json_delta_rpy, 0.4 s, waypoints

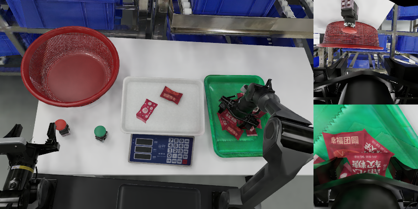R 326 -351 20, 1 0 -100, 59 81 1, 84. L 174 320 149, 95 12 -30, -14 99 -5, 86. Camera -26 4 857, 41 -6 -91, 7 -99 10

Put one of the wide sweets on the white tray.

{"right": {"position": {"x": 0.0, "y": 0.0, "z": -2.0}, "rotation": {"roll": -0.1, "pitch": 0.2, "yaw": 0.6}, "grip": 0.92}}
